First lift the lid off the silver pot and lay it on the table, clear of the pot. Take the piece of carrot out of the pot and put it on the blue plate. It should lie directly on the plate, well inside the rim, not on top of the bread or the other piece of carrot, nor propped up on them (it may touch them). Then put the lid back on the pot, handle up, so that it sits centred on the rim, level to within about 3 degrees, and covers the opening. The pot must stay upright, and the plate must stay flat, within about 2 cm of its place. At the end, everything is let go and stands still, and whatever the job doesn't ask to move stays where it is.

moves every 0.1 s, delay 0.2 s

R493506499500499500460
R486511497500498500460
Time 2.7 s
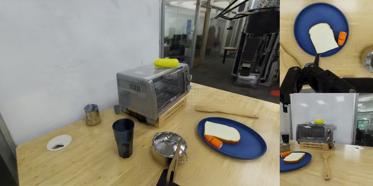C524 R585534350500600499427499431088e670450268

R470523494500494500460
R455533491500490500460
R440546488500485500460
R429554487500480500460
R424559486499477500469
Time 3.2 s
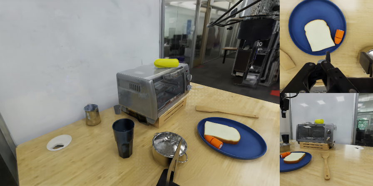C524 R575541348500600500433500426046e664449273

R421561487499474500478
R419559488498474500488
R417558490498474500500
R422553492499477500500
R428549494499480500500
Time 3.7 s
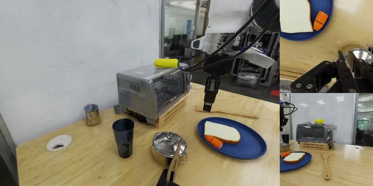C524 R549563341500600501458501409015e644446288

R442539498500485500500
R452530500500489500500
R465519502500493500500
R474511503501495500500
R483504503501496500500
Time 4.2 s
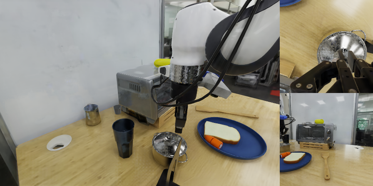C524 R530579338501600499474499403015e625450299

R489500503501497501500
R492498502
R494498502
R495498502
R495498502
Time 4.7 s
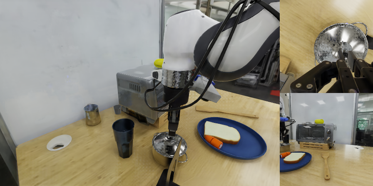C524 R527580338501600499476499403015e621452302

R496499502
R497500501
hold
hold
hold
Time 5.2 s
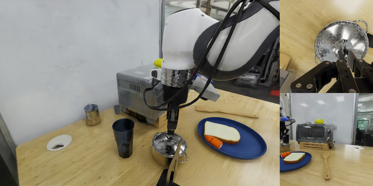C524 R526580339500600500477500403015e621452302

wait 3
R500505500
R501511499
R501517499
R501522499
R502521498
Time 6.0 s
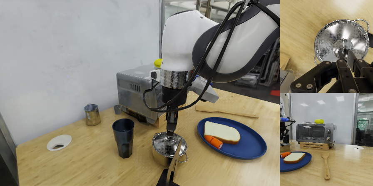C524 R526582339500600500478500403015e619453303

R503519498
R504513498
R504508498
R504504498
R504502498
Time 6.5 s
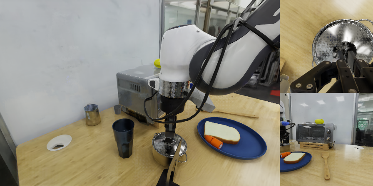C524 R525588339500600499479499402015e616455305

R505501499
R505501499
R505500499
R504500499
R504499499
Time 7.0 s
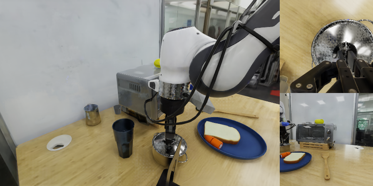C524 R525589339500600499478499402015e616455305

R504499499
R504499499
R503499500
R502499500
hold
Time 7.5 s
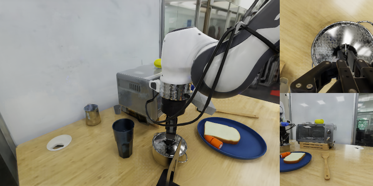C524 R526589338500600500477500403015e616455304

hold
hold
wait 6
R499499500500500500485
R499499500500500500485
R499499500500500500488
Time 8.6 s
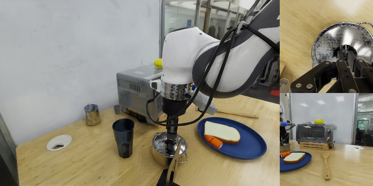C524 R526589338500600500477500403012e617454304

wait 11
R499497500
R499493500
R502484501
R505477502
R523477504499504499498
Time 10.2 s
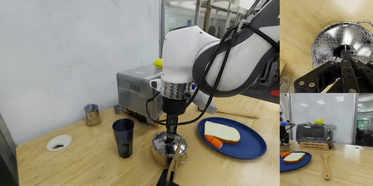C524 R526587339499600500477500403002e618454303

R539481506499507499498
R557489490499514499498
R570495472498519499498
R574499453498522500498
R573499444499523501498
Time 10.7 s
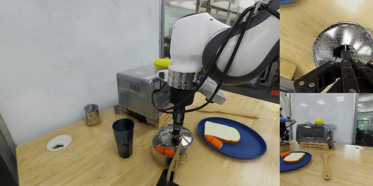C524 R536582339501600501467501406002e626450299

R561513448500521502498
R550527456501518502498
R533539472501512502498
R520545484500508502498
R509540493500504502498
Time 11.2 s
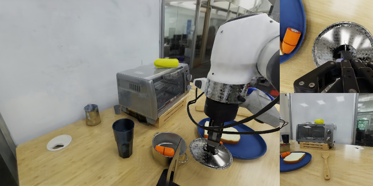C524 R557587323502600500446501416002e638446290

R502536497
R499528499
R498523500
R498517501
R498513502
